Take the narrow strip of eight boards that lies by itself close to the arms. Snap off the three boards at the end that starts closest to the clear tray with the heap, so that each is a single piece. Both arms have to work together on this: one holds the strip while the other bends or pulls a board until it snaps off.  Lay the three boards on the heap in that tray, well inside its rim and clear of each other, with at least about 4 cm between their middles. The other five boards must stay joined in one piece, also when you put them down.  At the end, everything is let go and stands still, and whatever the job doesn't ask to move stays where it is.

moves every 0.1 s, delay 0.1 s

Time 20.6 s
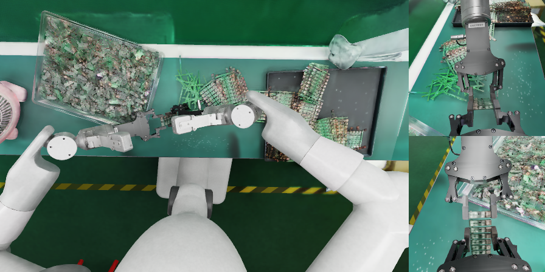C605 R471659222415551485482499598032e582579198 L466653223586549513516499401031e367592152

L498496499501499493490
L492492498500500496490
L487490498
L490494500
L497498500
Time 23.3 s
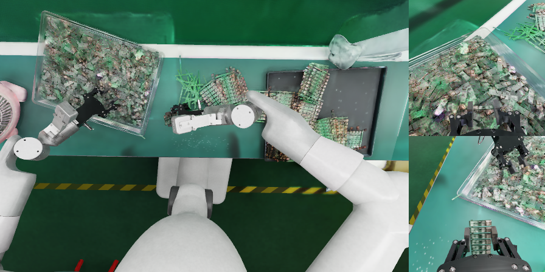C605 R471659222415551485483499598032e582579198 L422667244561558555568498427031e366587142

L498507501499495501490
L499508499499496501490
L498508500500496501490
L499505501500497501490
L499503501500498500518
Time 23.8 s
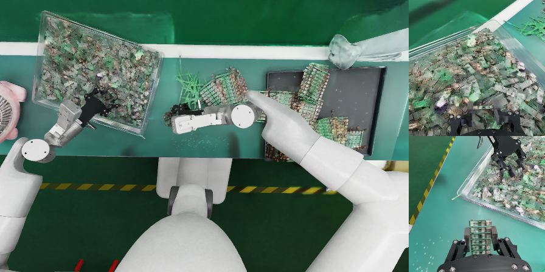C605 R471659222415551485483499598032e582579198 L421671244555560558573499432031e367589141

L500501501500499500518
L499501500500500500516
L499500501500500500505
hold
hold
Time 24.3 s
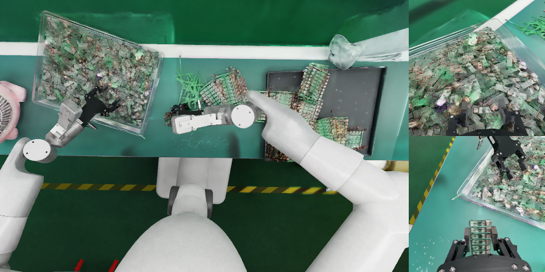C605 R471659222415551485483499598032e582579198 L421671245555559559574499432048e366588141

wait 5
L505488497499506502505
L510475494498513503505
L522469488499515504500
L531472483499515504500
L534479480498514503500
L531484483499512503500
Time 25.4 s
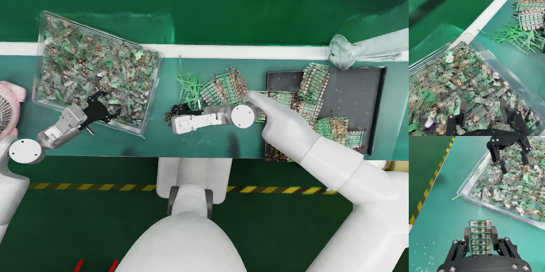C605 R471659222415551485483499598032e582579198 L433658239564565542556500417052e363579146

L526488485499510502500
L527489485499511502500
L529490484499512503500
L528491486499510503500
L529493486499510502500
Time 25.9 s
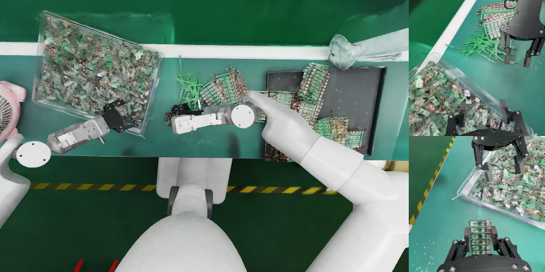C605 R471659222415551485483499598032e582579198 L447653231567569528539500408052e361575152

L532494485499511502500
L528494488499510503500
L526494492500510502500
L526496495501509500500
L523498496500508500500
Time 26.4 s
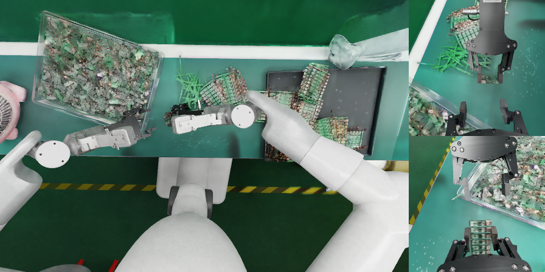C605 R471659222415551485483499598032e582579198 L460653224567573514522499402052e363580159

L518498496500506500500
L513501500
L509504500
L507505499
L506505499
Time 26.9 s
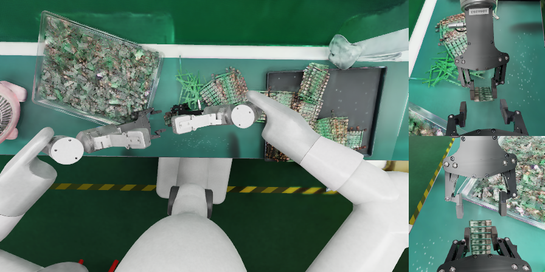C605 R471659222415551485483499598032e582579198 L466654223568573511517499401052e366589161

L506505500
L506505500
L506504500
L504502500
hold
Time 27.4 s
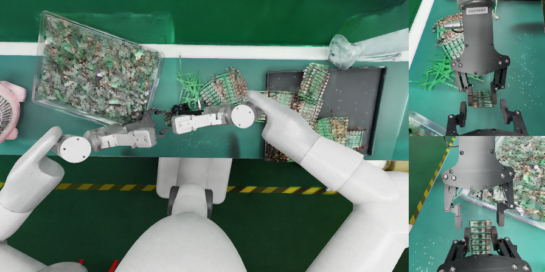C605 R471659222415551485483499598032e582579198 L468656223568573511517499401052e367592161

hold
hold
L500500500500500500460
L500500500500500500460
L500500500500500500460
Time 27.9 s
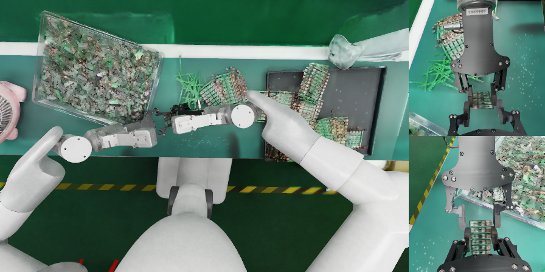C605 R471659222415551485482499598032e582579198 L468656223568573511517499401031e367593161

L500500500500500500469
L500500500500500500469
L500500500500500500469
L500500500500500498490
L500500500501500495490
L500500499501500493490
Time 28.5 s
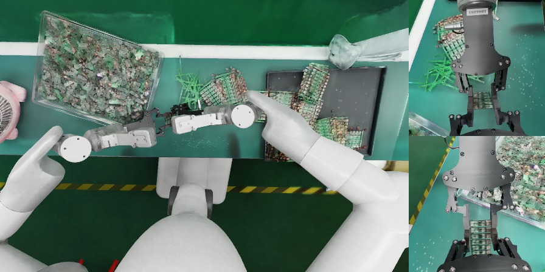C605 R471659222415551485483499598032e582579198 L468656223570570511517499401031e367592160

L499500499501500492490
L499500499501500491490
L499501499501500491490
L499500499501500491490
L499500499501500490490
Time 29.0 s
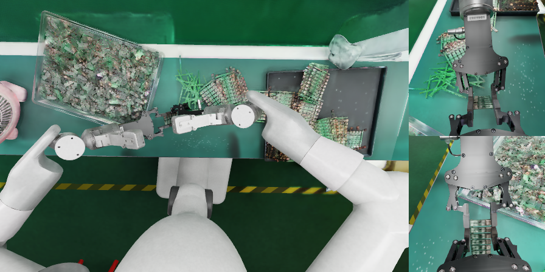C605 R471659222415551485483499598032e582579198 L468656223580559513516499401031e367592157

L499500499501500490490
L499500499501500490490
L498498499501500491490
L497496499501499493490
L493492498500500496490
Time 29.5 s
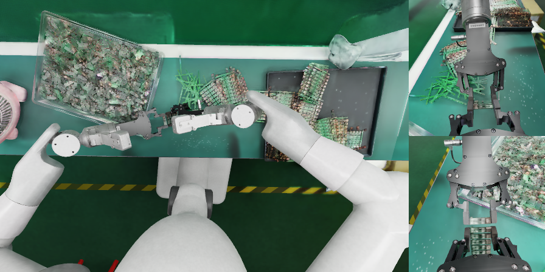C605 R471659222415551485483499598032e582579198 L467655223588545514516499401031e367593154

L488489497
L491493499
L497499499
hold
hold
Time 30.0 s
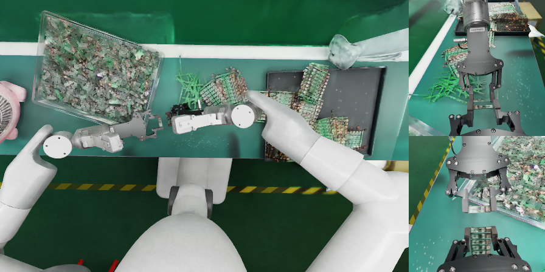C605 R471659222415551485483499598032e583577197 L465652223589544514516498401031e366590154

R506500496499504493490 L494500506500498500490
R512501493498508485490 L488500512500495500490
R520499490498508483490 L482502518500494501490
R525499487498508483490 L479504520500495502490
R527500487498509483490 L479504522500495502490
R526500487498508483490e513489490 L479504523500494501490
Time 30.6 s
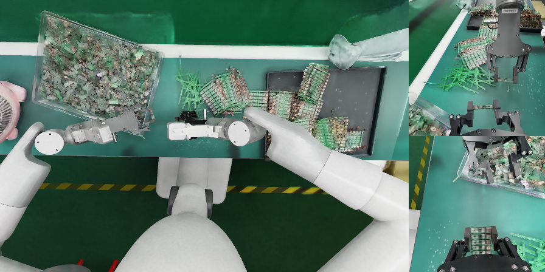C605 R480660217432574495499506600032e588570196 L456654231586546521525498403031e366589154

R525502487498508483490e510493492 L479505522500494501490
R524502486498509484490 L480506522500495501490
R524503486498508483490 L481506522500495501490
R524503487498508483490 L481507522500494501490
R522505487498508483490 L481509521500495501490
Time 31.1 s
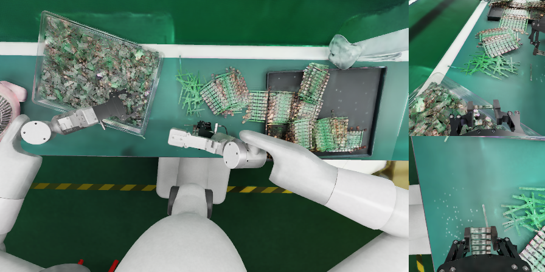C605 R494663210460591500518508598031e590567194 L446658242583548529534498406031e367592155

R522507486498508483490 L481511520500495500490
R520510485498508484490e491511506 L482513520500494501490
R518512486498507485490 L484513519500495501490
R510508491498504491490 L490508512500497500490
R507509494498503492490 L493508509501497500490
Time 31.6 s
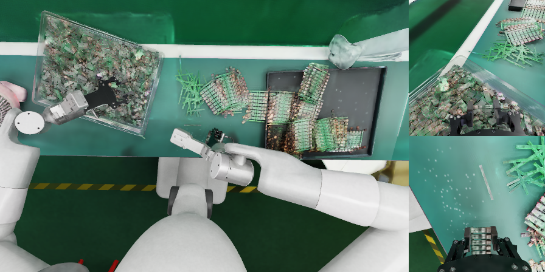C605 R504667204485599501533504594031e586569197 L437663250580549536542498409031e369597157

R510512495499505490490e479491517 L493511508500497501490
R507512494499504491490e476487519 L493512508500497501490
R508507500500502492490 L494508507
R504507501500501496490 L497506504500498500490
R503508500 L499504502
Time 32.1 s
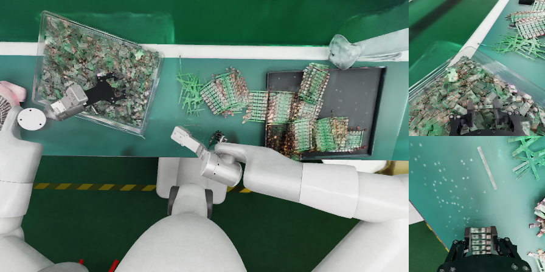C605 R507672202499600500539501592031e578567202 L434668253577550539546498411031e371600158

R503508499e492494505 L499505501500498500490
R502507498499501499490e491491506 L499505501
R503505502 L499504501500498500490
R502506501 L499504501
R502506500 L499504500500498500490
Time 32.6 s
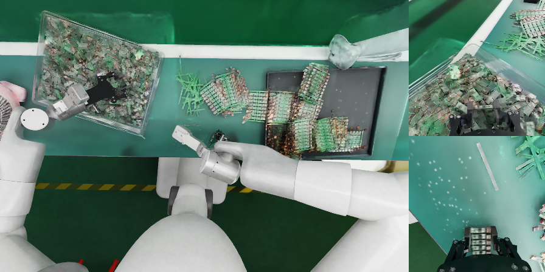C605 R508675202500600500540500592031e576566204 L434670254576550541548498412031e372601158

R501504499e495498503 L499503500
R501502499e496496503
hold
hold
hold
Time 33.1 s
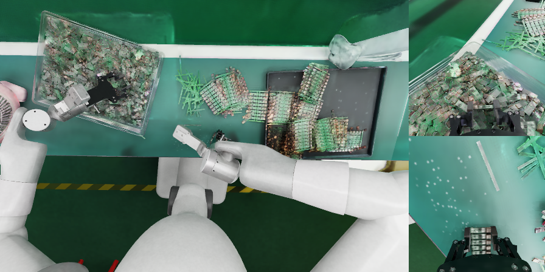C605 R508676201500600499540501592031e575566204 L434671254576550542549498413031e372601157

hold
R501500500500500499518 L500499500500500500518
R500500500500500499518 L500499500500500500518
R500500501500500500516 L500500500500500500516
L499500501500500501505
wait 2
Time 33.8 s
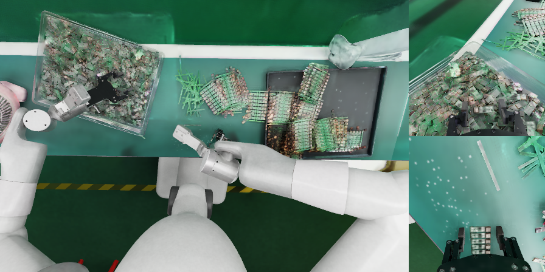C605 R508676201500600499540501592049e575564204 L434671254576551542549498413048e371600157

hold
R500489500 L498487499
R500477500 L496474498
R499464502 L493462496
R499456503 L491455494
R499472504 L494472495
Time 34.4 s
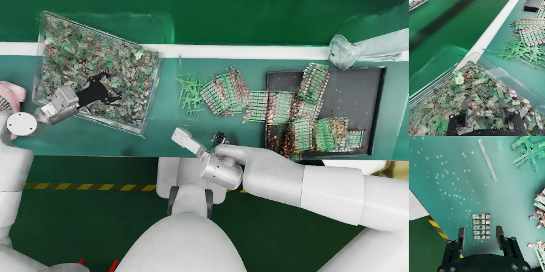C605 R509664200500600498540502592049e577559204 L432655253576550542550498413048e367592155

R499490505e499489500 L498494496
Re497495501 L500502497
hold
hold
hold
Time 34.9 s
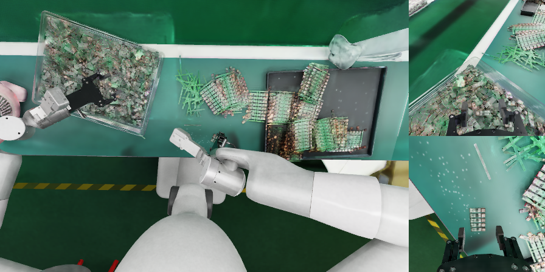C605 R508661202500600500540500592049e577554203 L431654252575551542549499413048e365587155

hold
hold
hold
hold
hold
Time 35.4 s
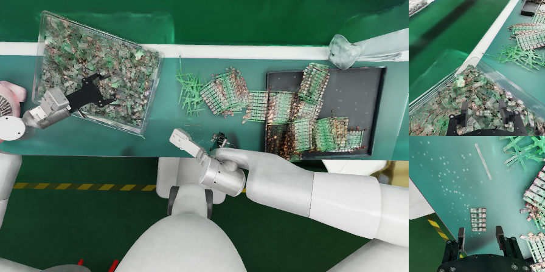C605 R508661201500600499540501592049e577554203 L431654252575551542549499413048e365587155

hold
hold
hold
hold
hold
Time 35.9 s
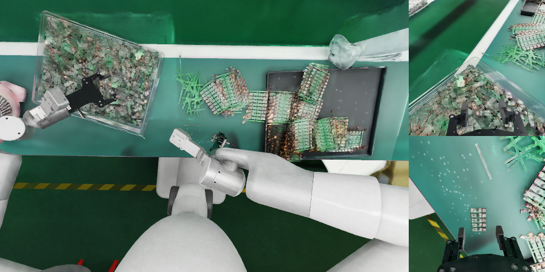C605 R508661201500600499540501592049e577554203 L431654252575551542549499413048e365587155

done
